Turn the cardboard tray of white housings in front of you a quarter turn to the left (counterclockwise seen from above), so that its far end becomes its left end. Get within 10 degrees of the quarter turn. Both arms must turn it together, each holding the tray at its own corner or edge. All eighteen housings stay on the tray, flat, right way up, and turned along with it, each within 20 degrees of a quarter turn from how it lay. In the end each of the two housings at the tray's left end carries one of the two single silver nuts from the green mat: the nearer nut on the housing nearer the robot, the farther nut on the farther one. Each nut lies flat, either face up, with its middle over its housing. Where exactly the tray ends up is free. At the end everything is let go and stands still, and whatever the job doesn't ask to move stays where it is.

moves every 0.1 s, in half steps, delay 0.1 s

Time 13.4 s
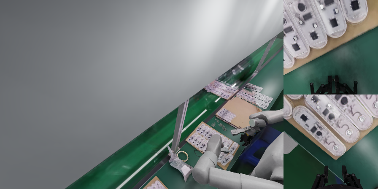C538 R715776429500600500504500600031e779664423 L623786389500600500527500404006e577692331

L498502499500498500495
L497502498500500500495
L497502498500500500495
L497502498499500502504
L497502498
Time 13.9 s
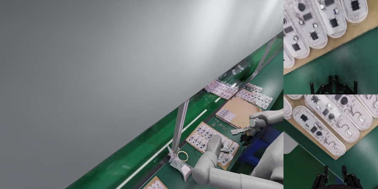C538 R715776429500600500504500600031e779664423 L623786389501600500528500404005e577692331

L497502498
L497502498
L497502498
L497502498
L497502498
L497502498
L497502498
L497502498
L497502498
L497502498
L497502498
L498494499502498501507
L498484499
L497462513504500501500
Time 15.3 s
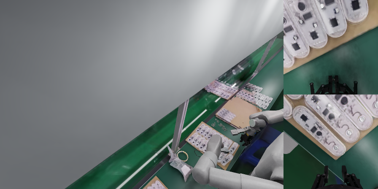C538 R715776429500600500504500600031e779664423 L622786388500600500528500404005e577692331

L495444529507500500500
L494444566512500501500
L494450596514500501500
L494464616516500502500
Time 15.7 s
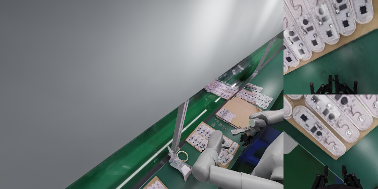C538 R715776429500600500504500600031e779664423 L622777397499600506528506404005e577688334

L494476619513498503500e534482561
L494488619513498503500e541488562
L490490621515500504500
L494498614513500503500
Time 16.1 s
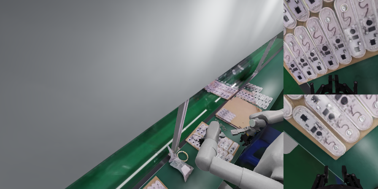C538 R715776429500600500504500600031e779664423 L621773421498599516528516405004e584686345

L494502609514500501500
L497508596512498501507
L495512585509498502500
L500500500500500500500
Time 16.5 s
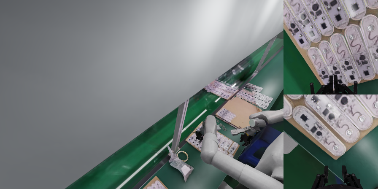C538 R715776429500600500504500600031e779664423 L619774442496597525527525407001e593687354

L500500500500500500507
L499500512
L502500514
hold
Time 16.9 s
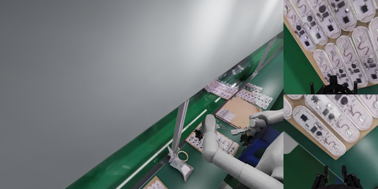C538 R715776429500600500504500600031e779664423 L619774444496597526527526407000e596688356

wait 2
L500498493497506500514
L499498484494512501509
L498500463489524501506
L497500448483536502500
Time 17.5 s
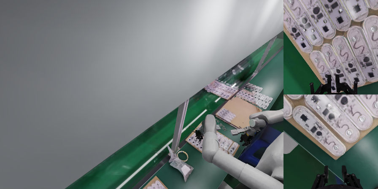C538 R715776429500600500504500600031e779664423 L620774441498597523520523405009e595687356

L497502442482540504500
L495502444484540505500
L497506445482536504500
L496508449482534504500
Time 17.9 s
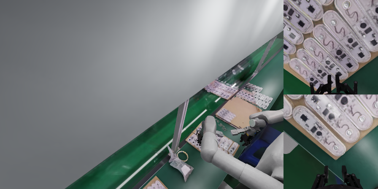C538 R715776429500600500504500600031e779664423 L620775430501599511492511401009e592683354

L495512464486528505500
L496516472490522503500
L499514484493514502500e507484510
L498510493496508502500e510484513
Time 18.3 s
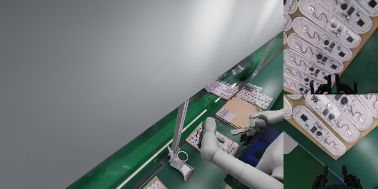C538 R715776429500600500504500600031e779664423 L620778423501600501474502403009e592682354

L494502501
hold
hold
hold
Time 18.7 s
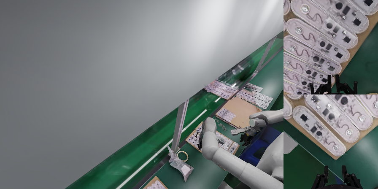C538 R715776429500600500504500600031e779664423 L620779422500600500471500404009e593680356

L499504502
L499510502
L500514500
L501514498
L501508498
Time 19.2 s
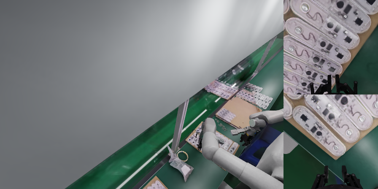C538 R715776429500600500504500600031e779664423 L620781423500600501471501404009e593681356

L500504500
hold
hold
hold
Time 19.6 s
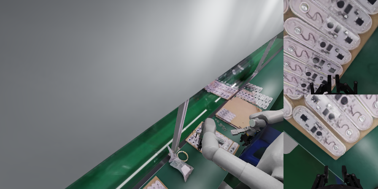C538 R715776429500600500504500600031e779664423 L620781423500600501471501404009e593681356

hold
L500494497
L500486497
L497488500502504504500
L498492503504510508500
L496494502510520520500
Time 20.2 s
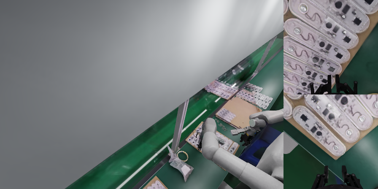C538 R715776429500600500504500600031e779664423 L620780422499600501470501405009e593681356

L498494503518530529500
L502494501518534532500
L500494500518534532500
L499496502518534532500
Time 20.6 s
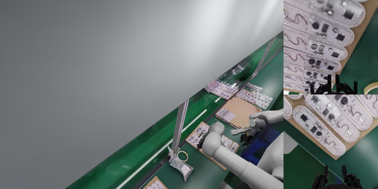C538 R715776429500600500504500600031e779664423 L618779424480597516450504413009e594676357

L498500499518534532500
L501502498515528527500
L501502498511522521500
L500500500507514513500e495516496
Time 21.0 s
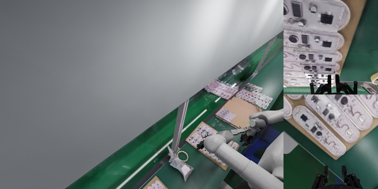C538 R715776429500600500504500600031e779664423 L618779424466588533432502427009e596673359

L500500497504508508500e490522490
L500504493
L502502497
hold
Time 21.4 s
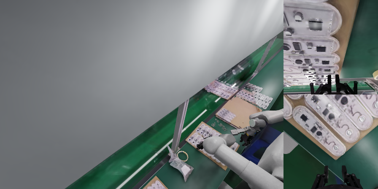C538 R715776429500600500504500600031e779664423 L618779425463585538428500431009e595675358

hold
L497502498
L496504495
L498506496
L501508498
L500508500e493520492
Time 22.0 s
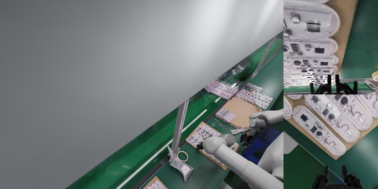C538 R715776429500600500504500600031e779664423 L618780424463585537429500430009e595676358

L502506501e492522491
L501506496
hold
hold
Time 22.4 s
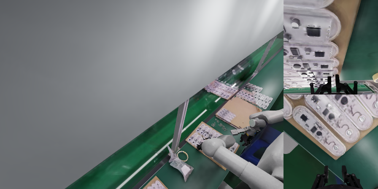C538 R715776429500600500504500600031e779664423 L618781424463585538428500430009e594679357

hold
hold
L500502500
L500502503
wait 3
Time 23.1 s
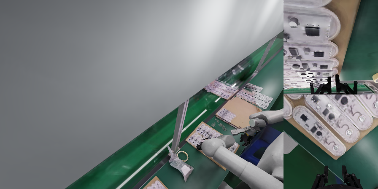C538 R715776429500600500504500600031e779664423 L618781424463585538428500430009e594679357

hold
hold
hold
L500502500
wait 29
L500500500500500500495
L500500500500500500495
L500500500500500500495
L500500500500500500495
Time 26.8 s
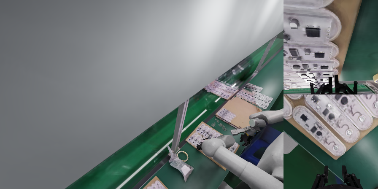C538 R715776429500600500504500600031e779664423 L618782424463585538428500430005e594679357

L500500500500500500495
L500500500500500500495
L500500500500500500506
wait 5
L498498499
L497494498
L497488500
L498480503
L499472522
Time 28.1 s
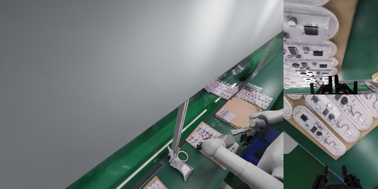C538 R715776429500600500504500600031e779664423 L617780424463585538428500430005e594678357

L499466537
L498470569
L497480589
L498490594
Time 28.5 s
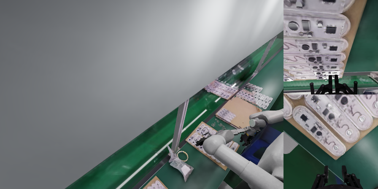C538 R715776429500600500504500600031e779664423 L617775433463585537428499431005e597677359

L501500587e546538523
L504508574e544544518
L505516559
L504520544
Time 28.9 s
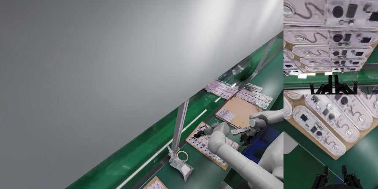C538 R715776429500600500504500600031e779664423 L616775450462584538428499431005e605684363

L505534519499496494500
L509534505498496493500
L509528495498496493500
L508514496
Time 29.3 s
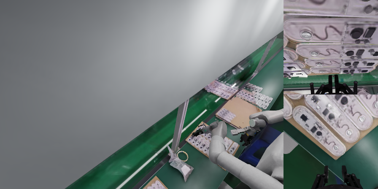C538 R715776429500600500504500600031e779664423 L616779455463584539428500431005e610700360

L503504500
hold
hold
hold
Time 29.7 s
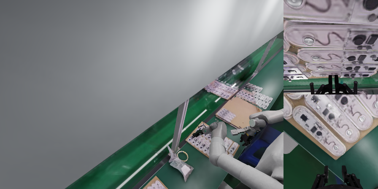C538 R715776429500600500504500600031e779664423 L617780454464585539428501430005e611703359

hold
L500498500500500500514
L500498500500500500507
L500496500
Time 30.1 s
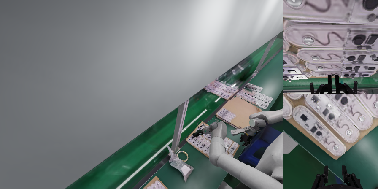C538 R715776429500600500504500600031e779664423 L617780454464585538428501430011e611703359

L500494500
L497486500498496496500
L496478499496490492500
L471470488493478482518
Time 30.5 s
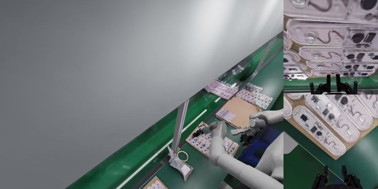C538 R715776429500600500504500600031e779664423 L617779454465586536430501429012e610702359

L451468478491470475518e464468498
L422476468488462470513e455464493
L402482463486458469500
L411494465486462472500
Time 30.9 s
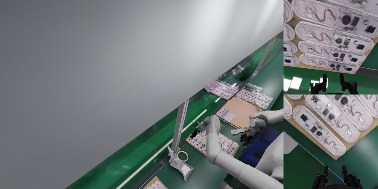C538 R715776429500600500504500600031e779664423 L610775449474594524444506417030e606698359

L431500472490468477500
L461504482492480484500
L475506491496486489500e497480508
L491504498499494494500e498482506
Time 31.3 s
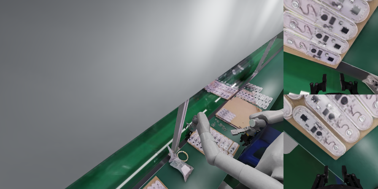C538 R715776429500600500504500600031e779664423 L597776442488599511466506406030e602696358

L486496502
L496496502
hold
hold
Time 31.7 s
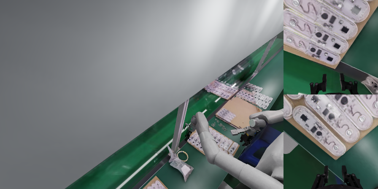C538 R715776429500600500504500600031e779664423 L595776442489599511467506406030e602694358

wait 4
Le495472506
Le493444515
L483496499500500507500e500434520
L482496501500500507500
L480490507502500507500
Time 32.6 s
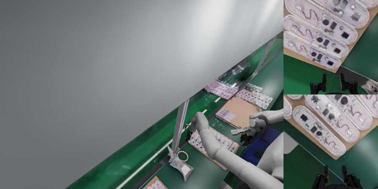C538 R715776429500600500504500600031e779664423 L597777441491599509467506406030e601686360

L485486513505498504500
L491492508
L494494508
L496498502
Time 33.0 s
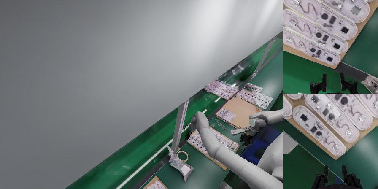C538 R715776429500600500504500600031e779664423 L596776442489599510467506406030e601685361

hold
hold
hold
hold
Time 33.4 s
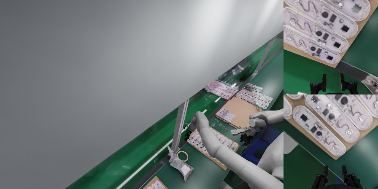C538 R715776429500600500504500600031e779665424 L595776442488599511468506406030e602684361

R499514502 L502514501
R498524503 L502524501
R499526502 L502528497
R499522502 L501524496
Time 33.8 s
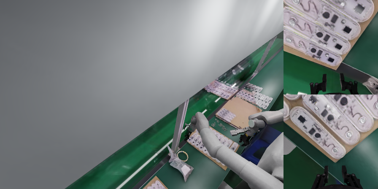C538 R714778429499600500504500600031e778666424 L595778443488599511468507406030e603685362

R499518502 L500520497
R500514500 L500516497
R500514500 L500514497
R503514500 L500514497
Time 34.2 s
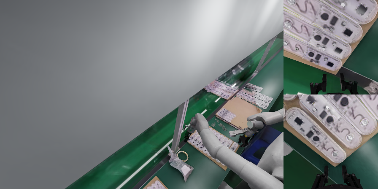C538 R714781430499600500504500600031e777668426 L595781443488599511468507406030e604687362

R503514500 L500516497
R503512500 L501514498
R501508498 L501510498
R503504500 L501506498
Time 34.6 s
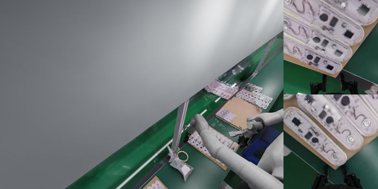C538 R714783430499600500504500600031e777670426 L595783443488599511468507406030e606688362

L498504499
hold
hold
hold
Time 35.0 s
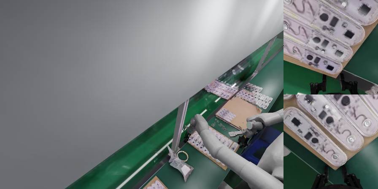C538 R714784430499600500504500600031e776670426 L595784443488599511468507406030e606689363

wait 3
R500502500
R500506500
R500506500
hold
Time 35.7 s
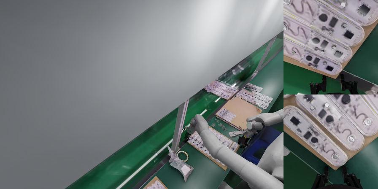C538 R714784430500600500504500600031e776670426 L595784443488599511468506406030e606689363

hold
hold
R493500500500500500493 L504500498500500500493
R490500500500500500493 L508500499500500500493
R492500501500500500487 L508502499500500500487
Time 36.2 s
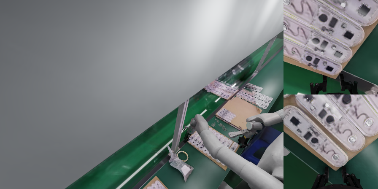C538 R714785429500600500504500600027e776670426 L595784443488599511468506406027e606689362

R492500504500500500491 L503502500500500500491
R490500503500500500494 L506502499500500500494
R486498502 L510502500
R484498501 L513502500
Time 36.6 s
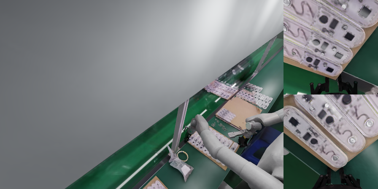C538 R714785430502600500504500600019e776671427 L596784443487599511468506406019e606689362

R482498501 L517500501
R482496501501500506491 L516500499500502497491
R482496501501498506491 L516498499500502497491
R482494501501498506492 L516494499500502497492
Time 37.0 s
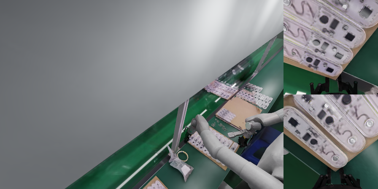C538 R714785430502600500504500600018e775672427 L595784442486598511468506405018e606689362

R482492501 L517492501
R483486502 L518488503
R483482502 L518486503
R482486507 L518490503
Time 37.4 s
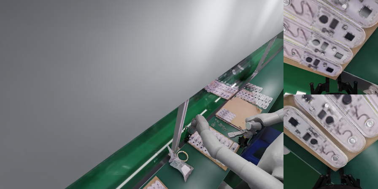C538 R714785429502600499504501600018e775671427 L595783442486598511468506405017e605688362

R482490507 L516494505
R482492507 L518496503
R482492507 L518498503
R482492507 L518498503
R482492507 L518498503
R482492507 L518498503
R482492507 L516498502
R482494507 L516498502
R482494507 L516498502
R484494505 L518498503
R484494505 L518498503
R484494505 L518500503
R484494505 L518500503
R484494505 L516500502
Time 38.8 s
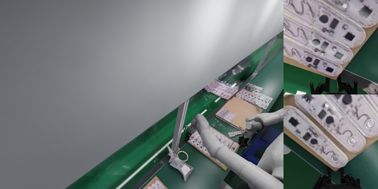C538 R714784429502600499504501600018e776671427 L595782442486598511468506405016e604687362

R484494505 L517500501
R484494505 L517500501
R484494505 L518500503
R484494505 L518500503
R484494505 L518500503
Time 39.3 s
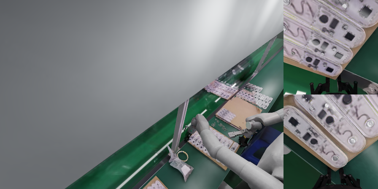C538 R714784429502600499504501600018e776671427 L595782442486598511468506405016e604687362

R484494505 L517500501
R484494505 L517500501
R485494506 L518500499
R488494509502496504490 L519500495499498494490
R493494512502492504490 L521500483499494492490
